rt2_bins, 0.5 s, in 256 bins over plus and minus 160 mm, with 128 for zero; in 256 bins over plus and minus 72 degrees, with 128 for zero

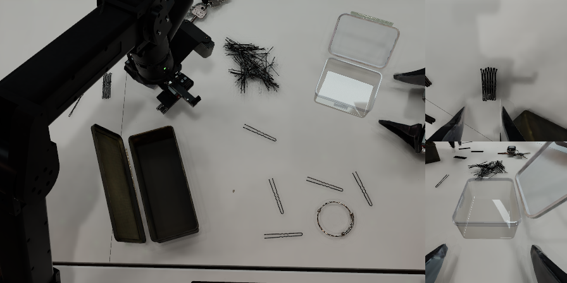R 355 -262 28, 33 88 -34, 94 -35 -1, 88. L 361 138 48, -2 1 -100, -67 -74 0, 36. Camera 4 -1 844, 32 6 -95, 3 -100 -5

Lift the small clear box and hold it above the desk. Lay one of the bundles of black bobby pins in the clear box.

0 136 144 126 128 128 126 0 130 124 107 128 128 128 153
